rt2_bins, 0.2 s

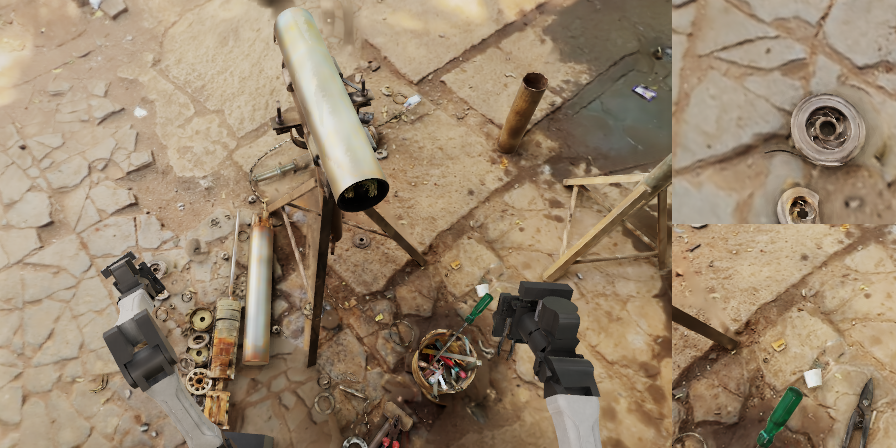R 334 -304 415, 74 3 -67, 2 -100 -2, 73. L 424 647 112, 45 41 -79, 71 -71 3, 49. Camera 39 75 1387, 46 3 -89, 7 -100 1

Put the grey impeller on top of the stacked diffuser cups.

0 128 128 128 128 128 128 3 147 125 114 133 125 127 0
